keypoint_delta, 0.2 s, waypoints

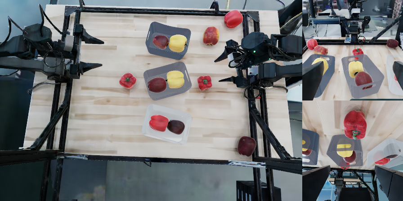R 271 785 294, -68 73 -10, 15 1 -99, 80. L -185 679 319, 99 16 -3, -3 0 -100, 80. Camera 959, 0 98 21, 100 0 0

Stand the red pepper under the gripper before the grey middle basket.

R514451491498488524473485512 L502501500499503495499502504
